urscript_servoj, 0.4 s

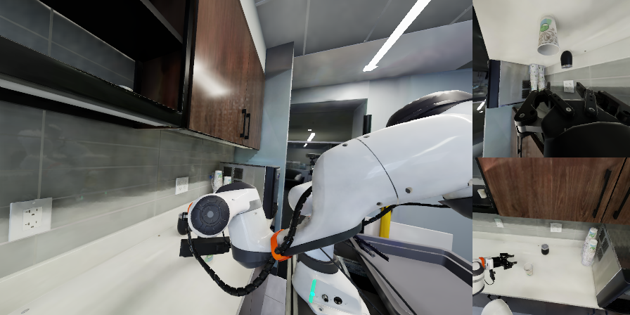R joints -41 -59 89 -153 -10 142 105, 424 121 248, 55 -72 -42, 80 60 3, 68. Camera 106 576 505, 38 -92 -1, -92 -38 8
servoj([-0.7159, -1.0310, 1.5573, -2.6681, -0.1743, 2.4784, 1.8246])
rq_move(58)

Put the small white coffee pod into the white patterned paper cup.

servoj([-0.5048, -0.9797, 1.2372, -2.5889, -0.2295, 2.3618, 1.5373])
rq_move(70)
